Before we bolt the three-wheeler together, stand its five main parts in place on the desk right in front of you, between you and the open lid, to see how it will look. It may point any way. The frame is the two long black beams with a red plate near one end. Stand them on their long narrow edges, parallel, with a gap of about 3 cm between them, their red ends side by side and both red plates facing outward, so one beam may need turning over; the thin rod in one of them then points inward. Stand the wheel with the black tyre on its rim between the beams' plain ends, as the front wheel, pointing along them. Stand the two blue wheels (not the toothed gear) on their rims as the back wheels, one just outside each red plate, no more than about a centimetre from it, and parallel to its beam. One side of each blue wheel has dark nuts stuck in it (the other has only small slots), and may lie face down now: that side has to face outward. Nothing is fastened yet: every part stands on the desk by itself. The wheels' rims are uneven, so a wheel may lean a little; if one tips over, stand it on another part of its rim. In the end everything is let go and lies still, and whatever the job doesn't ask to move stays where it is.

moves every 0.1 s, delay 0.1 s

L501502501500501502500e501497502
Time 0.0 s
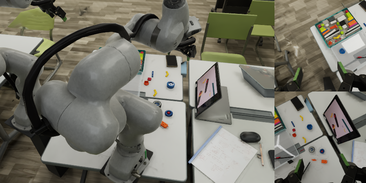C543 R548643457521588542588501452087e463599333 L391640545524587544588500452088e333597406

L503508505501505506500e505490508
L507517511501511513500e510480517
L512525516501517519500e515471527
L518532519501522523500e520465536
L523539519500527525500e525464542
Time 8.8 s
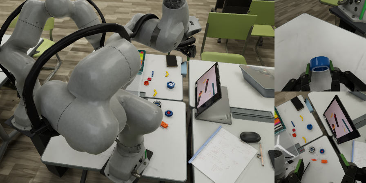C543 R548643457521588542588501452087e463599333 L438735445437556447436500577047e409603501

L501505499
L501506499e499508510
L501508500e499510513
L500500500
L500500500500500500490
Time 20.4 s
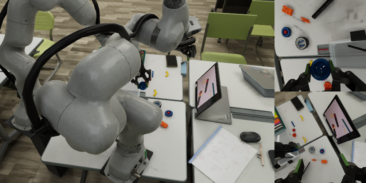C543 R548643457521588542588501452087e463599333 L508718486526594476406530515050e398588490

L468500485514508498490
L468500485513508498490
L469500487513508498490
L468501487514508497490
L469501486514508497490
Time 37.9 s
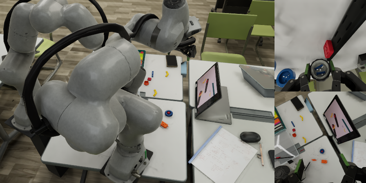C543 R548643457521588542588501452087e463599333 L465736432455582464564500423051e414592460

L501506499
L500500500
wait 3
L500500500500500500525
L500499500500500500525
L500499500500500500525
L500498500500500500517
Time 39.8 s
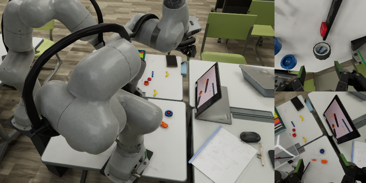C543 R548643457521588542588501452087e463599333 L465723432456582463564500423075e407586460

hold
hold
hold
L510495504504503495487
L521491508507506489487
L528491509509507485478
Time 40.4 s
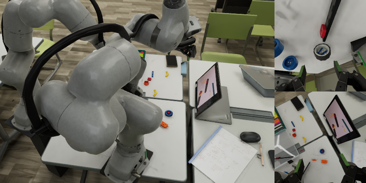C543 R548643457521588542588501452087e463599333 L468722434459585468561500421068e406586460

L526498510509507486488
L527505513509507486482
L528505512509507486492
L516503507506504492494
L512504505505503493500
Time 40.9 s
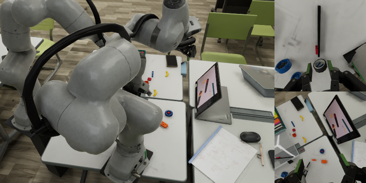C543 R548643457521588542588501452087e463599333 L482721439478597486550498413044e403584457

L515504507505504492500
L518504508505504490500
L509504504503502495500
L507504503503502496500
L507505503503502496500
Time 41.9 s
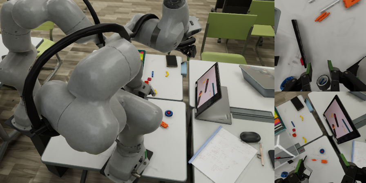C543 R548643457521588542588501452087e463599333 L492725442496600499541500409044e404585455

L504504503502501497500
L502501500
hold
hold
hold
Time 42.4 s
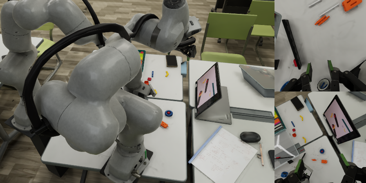C543 R548643457521588542588501452087e463599333 L494726443499600500541501409044e405585455

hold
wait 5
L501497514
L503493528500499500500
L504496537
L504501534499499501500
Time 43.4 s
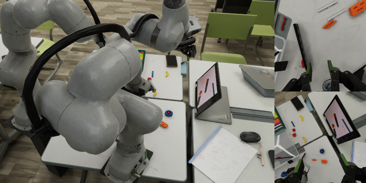C543 R548643457521588542588501452087e463599333 L494724451500600501542501409044e404585456

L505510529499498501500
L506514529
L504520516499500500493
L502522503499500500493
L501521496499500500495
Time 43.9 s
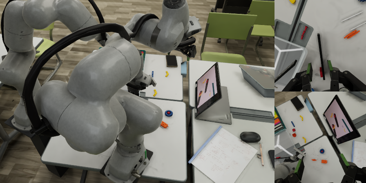C543 R548643457521588542588501452087e463599333 L496731464499600501543501410040e408587461

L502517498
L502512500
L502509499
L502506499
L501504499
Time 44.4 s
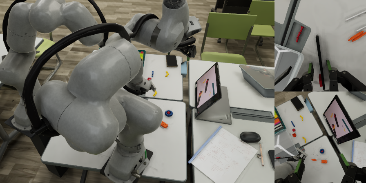C543 R548643457521588542588501452087e463599333 L496737464499600500544501410037e413591460

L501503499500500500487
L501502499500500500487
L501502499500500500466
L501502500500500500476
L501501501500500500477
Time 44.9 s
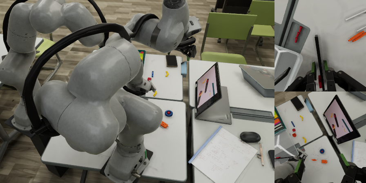C543 R548643457521588542588501452087e463599333 L496738463499600500543501410018e413591460

L501500500500500500488
L498486499500505500494
L495472497500509500494
L488471494499514500494
L482482493499517500494
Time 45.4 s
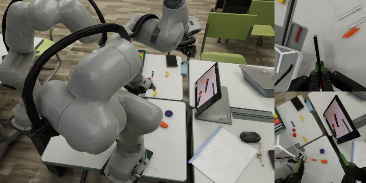C543 R548643457521588542588501452087e463599333 L495732463499600501534501406006e409588460

L479494492499518500494
L481492492500519500494
L481490491500519500494
L480492492500518500494
L479494491500518500494
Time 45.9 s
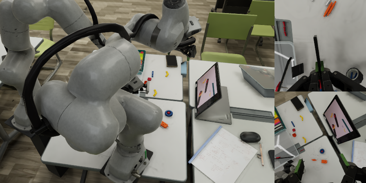C543 R548643457521588542588501452087e463599333 L486726458499600500500500400006e400582460

L480493491500518500494
L480493491500518500494
L480494492499519500494
L479495492499519500494
L479496491499518500494
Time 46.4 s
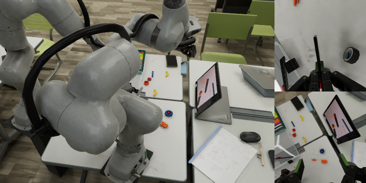C543 R548643457521588542588501452087e463599333 L476724453499600500466500406006e392578460

L479496490500518499494
L480497490500518499494
L487498495500510500494
L490499496499508500494
L490500495499511500494
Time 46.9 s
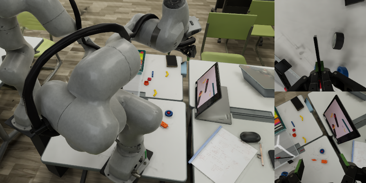C543 R548643457521588542588501452087e463599333 L467722449499600501441500419006e385575458

L486500494499511500494
L491499496500506500494
L494500497500505500494
L495502497500507500494
L493504497500507500494
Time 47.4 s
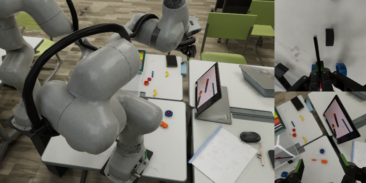C543 R548643457521588542588501452087e463599333 L463723447499600500430499429006e383574458

L494503498500506499494
L493503497500507499494
L494502498500506500494
L497501499
hold
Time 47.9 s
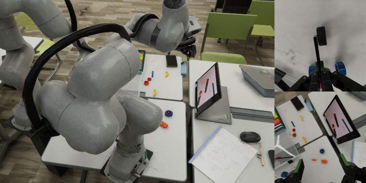C543 R548643457521588542588501452087e463599333 L460724446499600500422499437006e383574457

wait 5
L500503501500499500494
L500506501
L500507501500498500494
L501507501
L501506501
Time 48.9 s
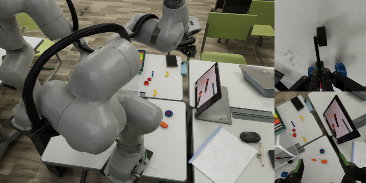C543 R548643457521588542588501452087e463599333 L460726446499600500423499436006e384575457

L500507501
L499509500
L500500500
L500500500
hold
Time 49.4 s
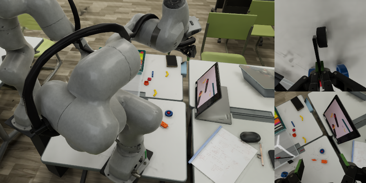C543 R548643457521588542588501452087e463599333 L460728446499600500424499436006e386576458

hold
hold
hold
hold
hold
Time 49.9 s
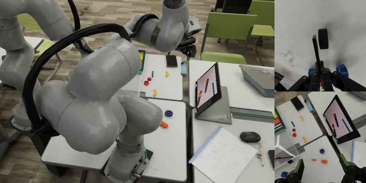C543 R548643457521588542588501452087e463599333 L460728446499600500424499436006e386576458

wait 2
L500503501501500500494
L499506501503501501494
L500507501503501501494
L501506501503501501494
L501506502503501501494
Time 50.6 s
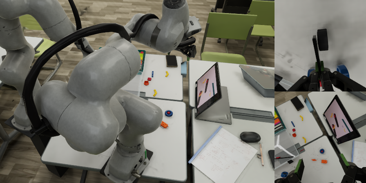C543 R548643457521588542588501452087e463599333 L460730446498600503423500436006e389576458

L499506502503500501494
L501506500
L501506501
L501506501
L501506500
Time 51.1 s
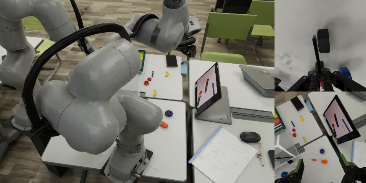C543 R548643457521588542588501452087e463599333 L460734447497600506423502437006e392578458

L501506500
L501505500
L501504501
L501503501
L501503500
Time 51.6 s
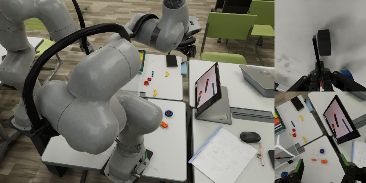C543 R548643457521588542588501452087e463599333 L460736447497600506423502437006e395579458

L501504500
L501504500
L501504500
L501505500
L501505500
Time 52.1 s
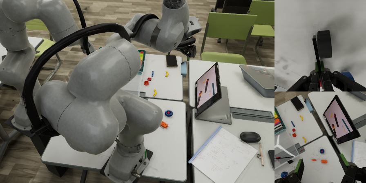C543 R548643457521588542588501452087e463599333 L460738446497600506423502437006e396580458

L500500500
L500500500
hold
hold
R496510510498494499494 L500500500500500500518
R493519520496489499494 L500499500500500500518
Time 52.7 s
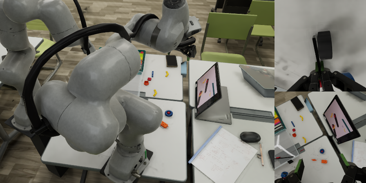C543 R548644458521588542588501453086e464598334 L460739446497600506423502437007e397580458

R487525525496487499490 L500499500500500500517
R485523521496487499495 L499499500500500500507
R482522515496487499491 L500490500
R481523515496487499494 L500482500
R480523516496487498489 L499473500
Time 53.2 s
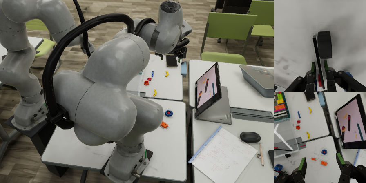C543 R540656467513591538597496476073e474591337 L460737446498600506423502437024e395579458

R479523515496487498495 L498471501
R478523513495487498489 L500476502506499496500
R478523513495487499494 L501480504513499491500
R478522513496487499490 L501485505517499488506
R477522513496487499495 L503484507516498488506
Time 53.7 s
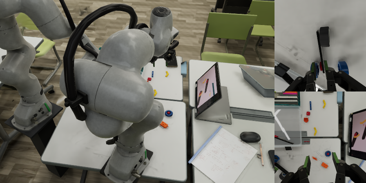C543 R528668474507594533600492501058e483585342 L460724447505598518424515437025e382574456

R477523512496487499490 L505483511516498488508
R476523512496487499494 L505482509516499488500
R476522512496487499491 L504483507516499488505
R476522511495487499500 L504483508516498488500
R476522511495487499500 L505483509516498488505
